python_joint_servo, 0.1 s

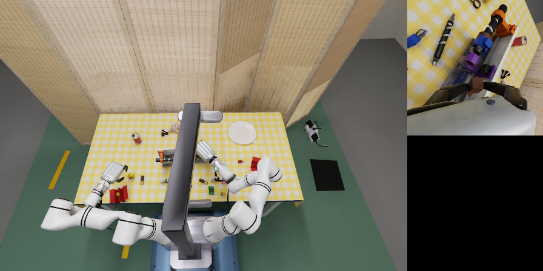R joints 54 -80 8 -106 -69 70 -26, 421 -20 250, 23 58 -78, 64 51 57, 18, tips -7 79 132, -5 121 138, -14 89 85, -32 88 81, -51 93 79. L joints -16 -51 2 -93 101 73 1, 330 374 193, 19 -32 -93, 87 -38 31, 31, tips 13 68 134, 16 123 140, 20 86 84, 37 87 77, 56 94 73. Camera -163 -44 1365, 53 -3 -85, -5 -100 1
right.servo_j([0.948, -1.392, 0.144, -1.842, -1.196, 1.223, -0.453])
right.gripper.move(0.018)
right.move_thumb(-0.007, 0.079, 0.132)
right.move_index(-0.005, 0.121, 0.138)
right.move_middle(-0.014, 0.089, 0.085)
right.move_ring(-0.032, 0.088, 0.081)
right.move_little(-0.051, 0.093, 0.079)
left.servo_j([-0.273, -0.888, 0.034, -1.618, 1.765, 1.279, 0.016])
left.gripper.move(0.031)
left.move_thumb(0.013, 0.068, 0.134)
left.move_index(0.016, 0.123, 0.140)
left.move_middle(0.020, 0.086, 0.084)
left.move_ring(0.037, 0.087, 0.077)
left.move_little(0.056, 0.094, 0.073)

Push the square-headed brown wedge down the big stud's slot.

right.servo_j([1.006, -1.340, 0.260, -1.972, -0.969, 1.204, -0.473])
right.gripper.move(0.000)
left.gripper.move(0.038)
left.move_thumb(0.013, 0.069, 0.134)
left.move_index(0.016, 0.122, 0.140)
